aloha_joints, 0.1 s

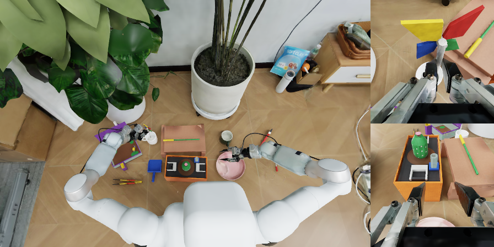R joints 12 27 -92 87 52 27 -36, 381 -157 252, 9 84 -53, 100 -10 0, 46. L joints 2 -30 60 -67 -57 4 35, 581 310 228, 45 -55 -70, -77 -64 0, 8. Camera 44 59 1506, 41 0 -91, -5 -100 -2
[0.038, -0.515, 1.039, -1.162, -1.000, 0.067, 0.618, 0.08, 0.212, 0.471, -1.608, 1.520, 0.910, 0.467, -0.631, 0.46]

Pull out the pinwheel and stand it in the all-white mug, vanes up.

[0.081, -0.624, 1.017, -0.983, -0.988, 0.013, 0.664, 0.00, 0.212, 0.471, -1.608, 1.520, 0.910, 0.467, -0.631, 0.46]
